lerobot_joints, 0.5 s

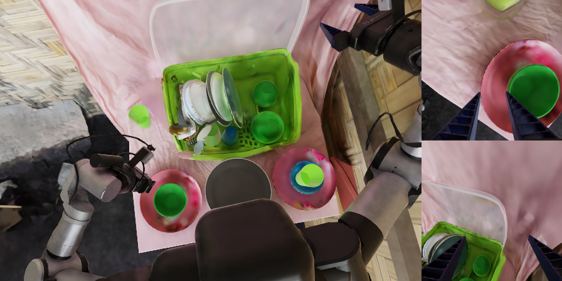R joints -51 -68 -24 -91 -74 88 -95, 526 -386 507, 86 29 -41, 32 -95 -1, 103. L joints -20 55 -12 -121 71 91 97, 304 202 98, 7 -35 -93, -76 -63 18, 42. Camera 150 17 1076, 24 -5 -97, -22 -98 0
{"right_j1.pos": -51.4, "right_j2.pos": -67.7, "right_j3.pos": -24.0, "right_j4.pos": -91.3, "right_j5.pos": -74.2, "right_j6.pos": 88.4, "right_j7.pos": -95.0, "right_grip.pos": 100, "left_j1.pos": -20.2, "left_j2.pos": 55.0, "left_j3.pos": -12.1, "left_j4.pos": -121.1, "left_j5.pos": 71.2, "left_j6.pos": 91.3, "left_j7.pos": 96.5, "left_grip.pos": 40}

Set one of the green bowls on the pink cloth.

{"right_j1.pos": -51.4, "right_j2.pos": -67.7, "right_j3.pos": -24.0, "right_j4.pos": -91.3, "right_j5.pos": -74.2, "right_j6.pos": 88.4, "right_j7.pos": -95.0, "right_grip.pos": 100, "left_j1.pos": -17.1, "left_j2.pos": 58.2, "left_j3.pos": -14.4, "left_j4.pos": -125.8, "left_j5.pos": 71.9, "left_j6.pos": 89.2, "left_j7.pos": 93.0, "left_grip.pos": 39}
